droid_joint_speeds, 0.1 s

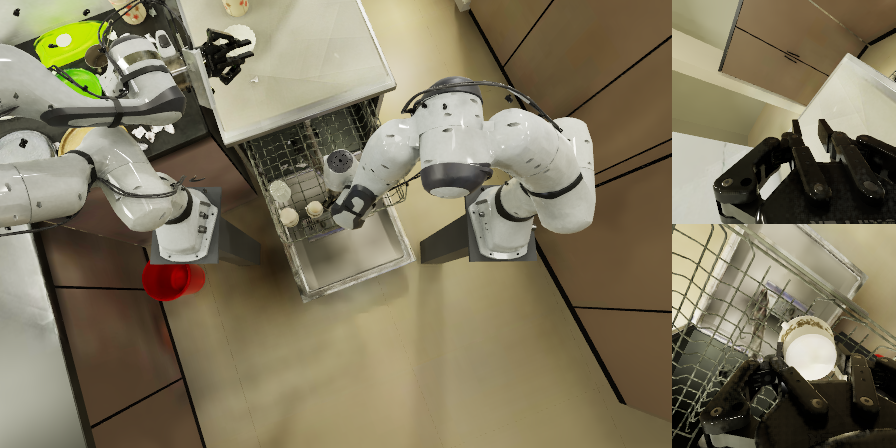R joints 86 48 -1 -125 28 174 1, 78 19 -155, -4 3 -100, -81 59 5, 58. L joints -57 -43 42 -170 -123 156 45, 364 246 264, 52 -81 -28, -51 -3 -86, 26. Camera -254 28 1129, 18 -1 -98, -1 -100 0

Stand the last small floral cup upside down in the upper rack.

[0.23, 0.43, -0.11, 0.32, 0.01, 0.01, 0.19, 0.79, -0.10, -0.02, 0.10, 0.02, -0.03, 0.05, 0.10, 0.70]
